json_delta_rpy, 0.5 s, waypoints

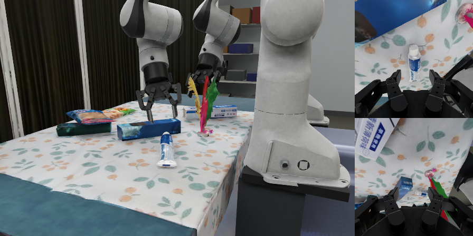R 303 -33 123, 5 63 -77, -97 22 11, 64. L 323 210 92, -34 35 -87, -89 -43 17, 60. Camera -31 873 282, 41 -88 -25, -91 -42 -1

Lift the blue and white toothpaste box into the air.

{"right": {"position": {"x": 18.0, "y": -57.4, "z": 53.1}, "rotation": {"roll": -17.7, "pitch": 5.4, "yaw": -18.0}, "grip": 1.00}, "left": {"position": {"x": 0.0, "y": 0.0, "z": -0.1}}}
